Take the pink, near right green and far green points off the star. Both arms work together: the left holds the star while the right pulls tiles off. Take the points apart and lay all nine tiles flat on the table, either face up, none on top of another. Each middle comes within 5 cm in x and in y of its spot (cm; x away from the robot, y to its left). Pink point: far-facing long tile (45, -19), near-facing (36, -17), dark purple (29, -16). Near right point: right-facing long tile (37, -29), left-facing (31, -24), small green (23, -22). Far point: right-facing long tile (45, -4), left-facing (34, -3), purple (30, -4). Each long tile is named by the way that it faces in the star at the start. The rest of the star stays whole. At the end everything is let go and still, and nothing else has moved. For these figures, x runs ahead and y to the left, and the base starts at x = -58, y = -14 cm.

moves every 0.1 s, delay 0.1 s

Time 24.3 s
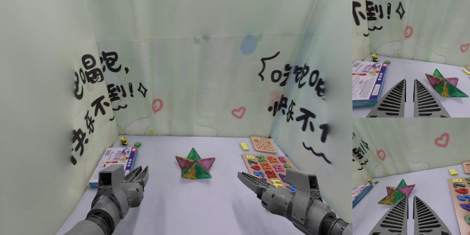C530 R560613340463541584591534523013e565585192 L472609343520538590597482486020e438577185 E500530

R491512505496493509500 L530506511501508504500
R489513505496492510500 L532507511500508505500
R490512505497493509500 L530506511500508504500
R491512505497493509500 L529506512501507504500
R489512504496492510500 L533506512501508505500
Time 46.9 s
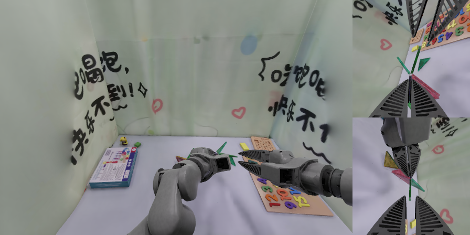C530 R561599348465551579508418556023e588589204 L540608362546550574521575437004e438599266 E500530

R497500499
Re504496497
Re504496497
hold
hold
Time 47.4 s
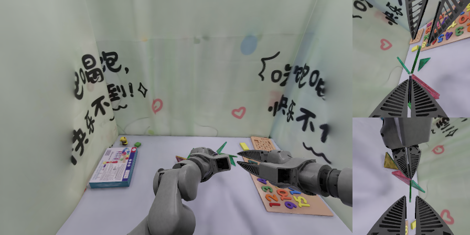C530 R561599348465551579508418556023e589588203 L540608362546550574521575437004e438599266 E500530

hold
hold
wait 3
R495506509500500502500
R489513517501499503500
R491513521
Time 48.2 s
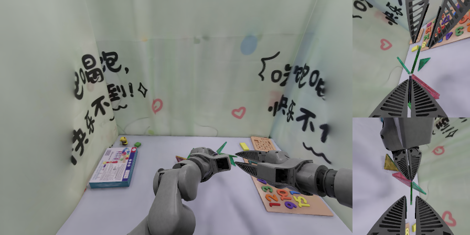C530 R558602350463550578510418557023e589589205 L540608362546550574521575437004e438599266 E500530

R493511519
R494509519
R494509519
R496506514
R499502508
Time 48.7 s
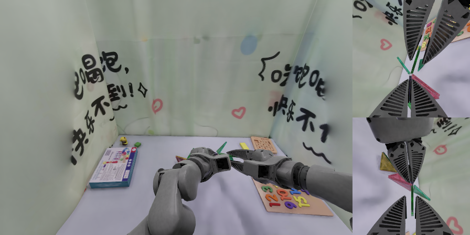C530 R554607357462549578510418557023e589592211 L540608362546550574521575437004e438599266 E500530

R501501504
R501500503
R500500502500501500477
R500500501500501500477
R500500501500500500494
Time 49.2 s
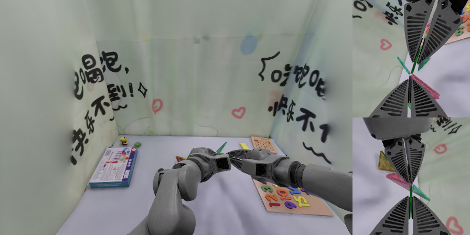C530 R554607359463549579510418556005e589593212 L540608362546550574521575437004e438599266 E500530

hold
hold
hold
R501501500500499499496
R501501499500498497496
R502502498499497496496
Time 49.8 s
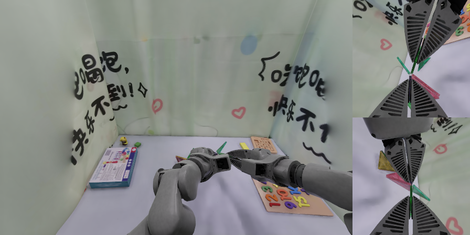C530 R554607359463550578509418556005e590593213 L540608362546550574521575437004e438599266 E500530

R502502498499497496496
R502502498499497495496
R502502498499496495496
R504504497500497496496
R505507496
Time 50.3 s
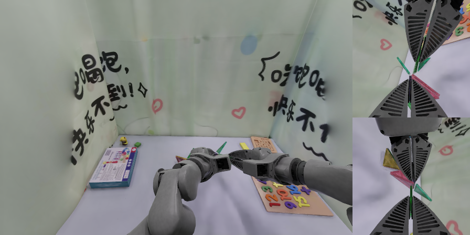C530 R556608358463553576500418557005e593592214 L540608362546550574521575437004e438599266 E500530

R514511501501503499496
R524512507502506498496
R524514517503508497496e498500498 L494499503503500503497
R519516525504509496496e497504505 L488499505506500506497
R516515527503508496496 L487499505507499508497
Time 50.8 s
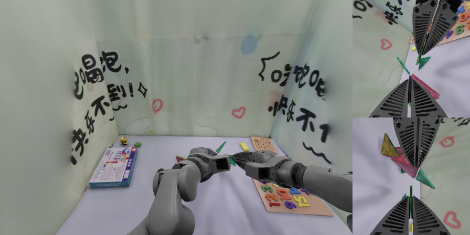C530 R564614364473551581502416554005e592592214 L538608363544549575518578440004e437599266 E500530

R516512530504508497496 L487499504507499508497
R515511532504509497496 L487501504507500507497
R515512533504510496496 L487502505507500507497
R511506523503507498496 L491502503504500505497
R511507523503506498496 L493503502504500505497
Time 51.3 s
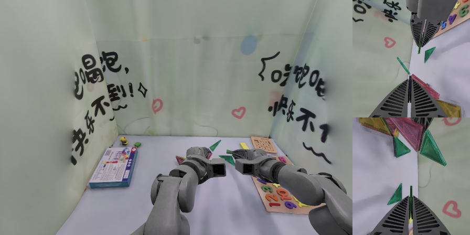C530 R570620377486548587503413549005e588596220 L533607365539544581510585449004e433598266 E500530

R513511528504508497496 L492501502506499507497
R515513533504509497496 L491502503507499508497
R511507523503506498496 L494503502504500505497
R511506523503506498496 L495502502504500505497
R512510526504508497496 L495501501505500506497
